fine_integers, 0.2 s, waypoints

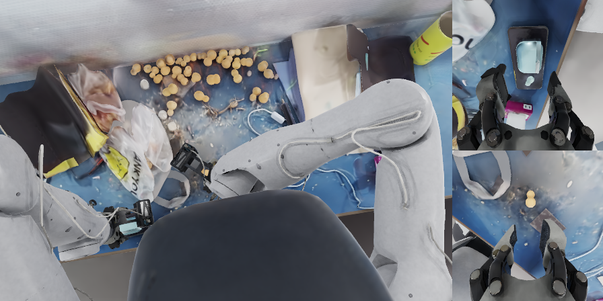R 287 23 104, 17 24 -95, 74 -67 -4, 37. L 186 297 69, 0 -7 -100, -100 -9 1, 60. Camera 184 -1 1009, 18 -3 -98, -16 -99 0
28681,2286,10417,-27130,-11916,-3867,3685,18580,29749,6900,22775,-20857,708,5964

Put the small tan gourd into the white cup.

28932,2609,7844,-27438,-12141,-3684,3583,19523,33081,10460,22296,-20269,2038,6052
